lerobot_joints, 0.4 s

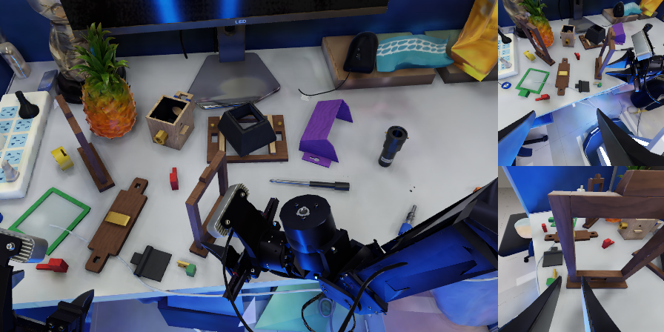R joints 31 108 35 51 -19 -9, 352 -27 59, 58 72 -39, 78 -62 0, 28. L joints -27 54 38 -21 1 4, 282 168 168, 67 -37 -64, -48 -88 0, 88. Camera 71 -12 607, 59 -15 -80, -25 -97 0
{"right_j1.pos": 31.0, "right_j2.pos": 108.0, "right_j3.pos": 34.9, "right_j4.pos": 50.9, "right_j5.pos": -18.5, "right_j6.pos": -9.4, "right_grip.pos": 32, "left_j1.pos": -26.8, "left_j2.pos": 54.2, "left_j3.pos": 37.9, "left_j4.pos": -21.3, "left_j5.pos": 0.7, "left_j6.pos": 4.1, "left_grip.pos": 100}

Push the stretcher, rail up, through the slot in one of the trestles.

{"right_j1.pos": 32.2, "right_j2.pos": 111.1, "right_j3.pos": 37.7, "right_j4.pos": 51.2, "right_j5.pos": -17.5, "right_j6.pos": -8.9, "right_grip.pos": 32, "left_j1.pos": -26.8, "left_j2.pos": 54.2, "left_j3.pos": 37.9, "left_j4.pos": -21.3, "left_j5.pos": 0.7, "left_j6.pos": 4.1, "left_grip.pos": 100}
